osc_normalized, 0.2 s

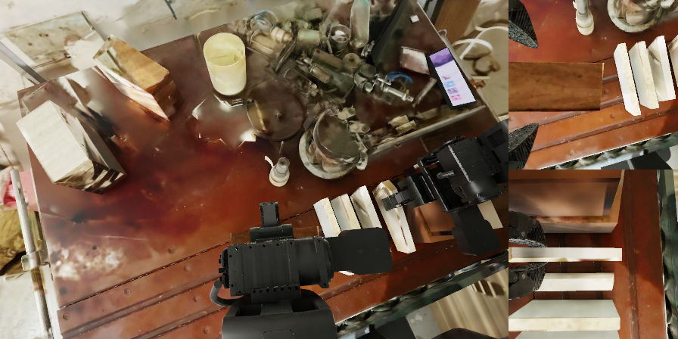R 278 -95 99, -8 0 -100, 6 100 0, 19. L 286 214 235, -1 -7 -100, -96 27 -1, 95. Camera 311 242 765, 23 -9 -97, -36 -93 0

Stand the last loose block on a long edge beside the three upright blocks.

[0.002, 0.002, 0.002, 0.001, -0.001, 0.003, 1.00, 0.001, 0.000, 0.000, -0.001, 0.000, 0.000, -0.99]
